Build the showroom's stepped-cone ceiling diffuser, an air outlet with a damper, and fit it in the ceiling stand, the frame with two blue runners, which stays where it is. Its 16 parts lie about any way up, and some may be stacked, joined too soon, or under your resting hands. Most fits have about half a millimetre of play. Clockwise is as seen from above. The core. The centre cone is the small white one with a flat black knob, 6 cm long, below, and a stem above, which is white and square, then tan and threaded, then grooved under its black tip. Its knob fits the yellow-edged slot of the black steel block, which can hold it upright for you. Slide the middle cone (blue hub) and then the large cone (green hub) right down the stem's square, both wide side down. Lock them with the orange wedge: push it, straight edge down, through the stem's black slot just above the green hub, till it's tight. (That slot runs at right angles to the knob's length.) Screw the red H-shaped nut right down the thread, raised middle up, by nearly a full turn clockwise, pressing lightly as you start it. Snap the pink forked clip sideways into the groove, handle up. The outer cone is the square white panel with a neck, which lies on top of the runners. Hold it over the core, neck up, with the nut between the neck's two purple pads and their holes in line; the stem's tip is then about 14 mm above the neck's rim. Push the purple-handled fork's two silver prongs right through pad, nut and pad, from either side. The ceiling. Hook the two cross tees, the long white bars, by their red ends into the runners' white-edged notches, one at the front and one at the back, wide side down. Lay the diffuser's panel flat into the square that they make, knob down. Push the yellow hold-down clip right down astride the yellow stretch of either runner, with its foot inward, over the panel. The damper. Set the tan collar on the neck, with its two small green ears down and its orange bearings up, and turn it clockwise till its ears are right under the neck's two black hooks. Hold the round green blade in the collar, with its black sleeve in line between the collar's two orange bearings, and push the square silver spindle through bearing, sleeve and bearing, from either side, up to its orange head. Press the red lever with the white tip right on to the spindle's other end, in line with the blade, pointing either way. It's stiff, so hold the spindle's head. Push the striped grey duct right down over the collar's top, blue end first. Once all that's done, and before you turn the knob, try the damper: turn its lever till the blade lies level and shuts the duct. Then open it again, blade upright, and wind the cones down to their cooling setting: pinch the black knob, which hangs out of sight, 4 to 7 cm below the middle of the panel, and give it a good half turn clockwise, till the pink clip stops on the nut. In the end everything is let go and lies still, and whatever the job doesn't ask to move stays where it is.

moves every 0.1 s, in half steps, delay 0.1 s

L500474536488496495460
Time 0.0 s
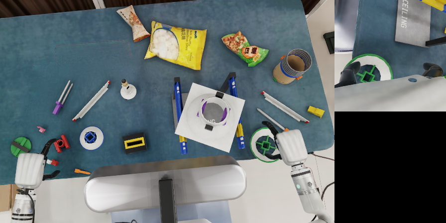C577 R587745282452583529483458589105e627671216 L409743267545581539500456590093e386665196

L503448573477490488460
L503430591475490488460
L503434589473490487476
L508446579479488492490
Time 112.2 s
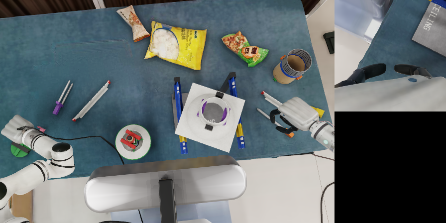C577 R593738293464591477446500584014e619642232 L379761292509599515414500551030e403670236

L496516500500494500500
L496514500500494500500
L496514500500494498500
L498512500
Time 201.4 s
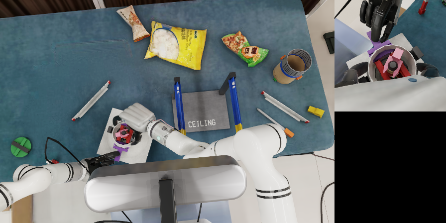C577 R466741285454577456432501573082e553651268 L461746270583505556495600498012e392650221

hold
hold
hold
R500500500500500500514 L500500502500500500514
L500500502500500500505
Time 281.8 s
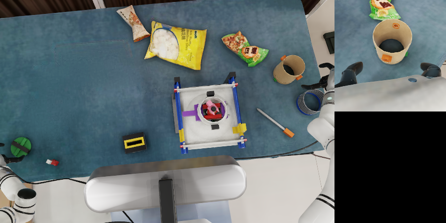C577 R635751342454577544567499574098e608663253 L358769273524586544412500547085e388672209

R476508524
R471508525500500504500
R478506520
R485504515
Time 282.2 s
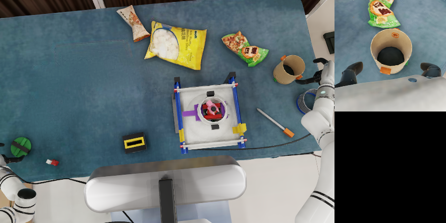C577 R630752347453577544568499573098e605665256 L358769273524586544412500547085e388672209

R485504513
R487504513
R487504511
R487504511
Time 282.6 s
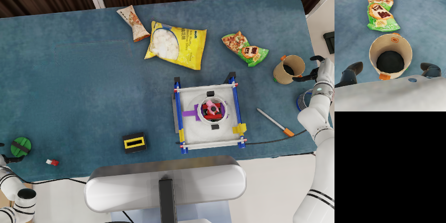C577 R628753349453577544568500573098e603665257 L358769273524586544412500547085e388672209

R489504511
R489504507
R494502503
hold
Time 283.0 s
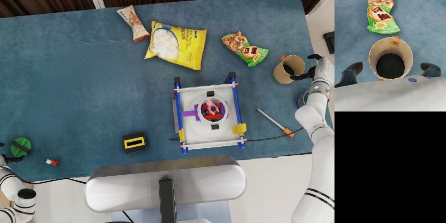C577 R627753350453577544568500573098e602667258 L358769273524586544412500547085e388672209

hold
hold
R487520511500496502500 L507522511
R478536520 L512544523
R477540514 L518548522
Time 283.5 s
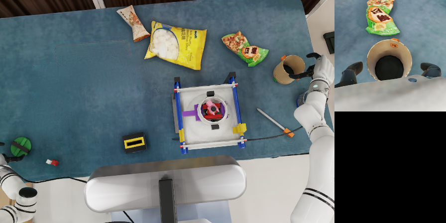C577 R625756353452577543567499574098e601669259 L358773275523586545412499547085e389675210

R481530510 L515538515
R491512507500498500460 L508520505498500500460
R496506502500498500460 L504508500498502500460
R500500500500500498460 L498502498500500502460
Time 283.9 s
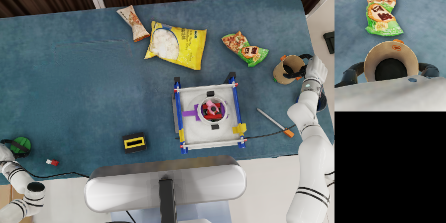C577 R622760354451577542566500575087e598675260 L360777277524586544412500547073e392680213

R502500500500502500460 L498502498500500500460
R500500500500500500460 L500502496500500500460
hold
L498502496
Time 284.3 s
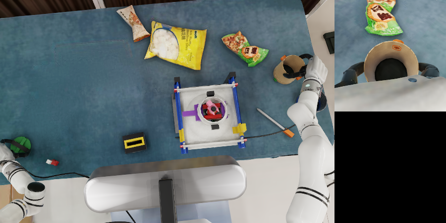C577 R623760354452577542566500575087e598674260 L360777278524586545412500548073e392680213

R500478500 L498480496
R500456500 L498456496
R504438504 L492440497
R506436505 L490438499
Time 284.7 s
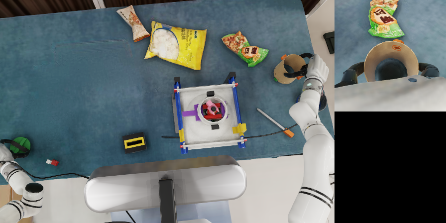C577 R622753354452577542566500575087e599668260 L361771277524586544412501548073e390675212

R504462502 L494462499
R504484504 L492484501
hold
hold
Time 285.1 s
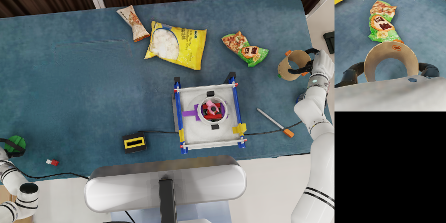C577 R622748354451577542565500576087e601661259 L361766277524587544412500548073e389669212

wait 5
R491472507504494498490 L512484503498508504490
R483444514511486495490 L523470506493518507490
R482426518515484493490 L525462509493522511490
R493452509509490495490 L514474505497514508490
R491454511509488495490 L516476506497514508490
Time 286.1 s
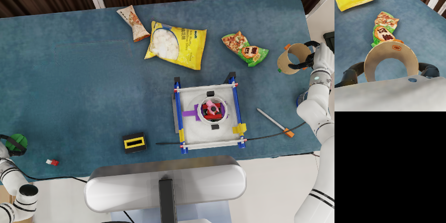C577 R619738357450575543559493581087e603657257 L365760279524589538418497558073e388664212

R485442513511484495490 L522470504493518509490
R482430516513484493490 L525462509493522509490
R491454511508490497490 L515472508497514508490
R489454511508488497490 L516476506497514508490
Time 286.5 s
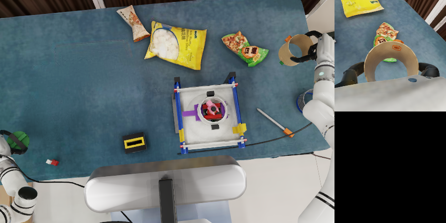C577 R615727360448573544550485585087e606653254 L369754280523592532426495567073e388659213

R485444513511486495490 L524470504495520510490
R482428516513484493490 L525462509493522509490
R487454509508488497490 L518474506495514506490
R489454509509488495490 L518476506495514508490
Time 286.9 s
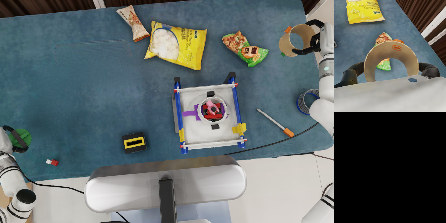C577 R612715363446572544541478588087e608650251 L373748282521594526436493576073e389653213

R483446510509486495490 L524472504493520509490
R482428516513484493490 L527464511495522510490
R491452509509488495490 L516476504497514508490
R486458501507486495490 L520480504497514508490
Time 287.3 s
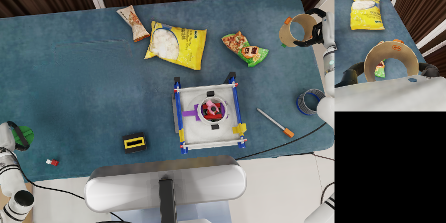C577 R608704365444571543532470590087e610648249 L378743283518596520446493584073e390647213

R474448495507482495490 L526476503495518510490
R468434497509478491490 L531468507497522512490
R478458498507486493490 L520480504497514508490
R477468486503484492490 L520484504499514508490
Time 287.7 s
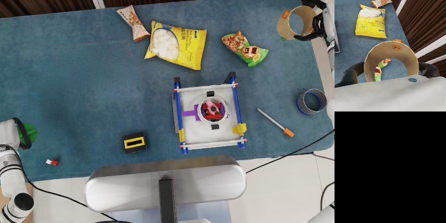C577 R602694364440570538518465592087e612645245 L383738284513598515459491591073e391643213

R462462474500478496490 L526482503499518510490
R457454470503476490490 L534480503499522512490
R472470479503484492490 L522486502499514510490
R469478473499484494490 L522488502501512508490
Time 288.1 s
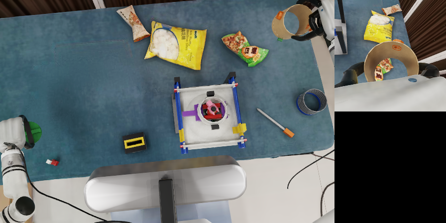C577 R594687359437572530505465593087e612639242 L388735285507599513471489595073e391641213

R458480460496480496490 L528486501501516512490
R448472455499476494490 L534486501501520514490
R467484469499484494490 L524490502501514508490
R465484468499484494490 L524492502501514508490
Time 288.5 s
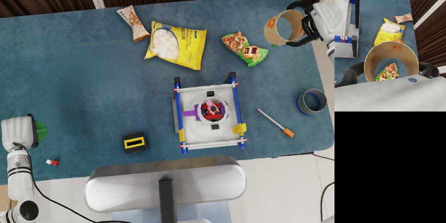C577 R586683352436574520492467594087e611633239 L394732285501599514483487598073e391641214

R454482457494480495490 L530492501503518512490
R446476453496476496490 L538492500505520513490
R467484469498484496490 L526498499501512506490
R467486467496484496490 L524500496501512508490
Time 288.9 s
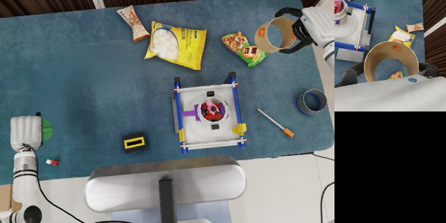C577 R578679345435576511480469593087e609629237 L399730286496599516494484599073e391642214

R456482457494480495490 L532500497503516512490
R445476450497476494490 L542500498505520511490
R465486466498484496490 L528502499503512506490
R465486466498484498490 L526502497503512508490
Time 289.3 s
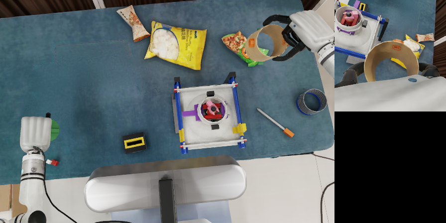C577 R570676337437577501467473590087e607624235 L405730286489598519507481598073e391645216

R458484458494482495490 L532502497505516513490
R445476450496476496490 L540504498507520513490
R465484468498484496490 L526504497503512506490
R467486467496484496490 L527504495503512506490
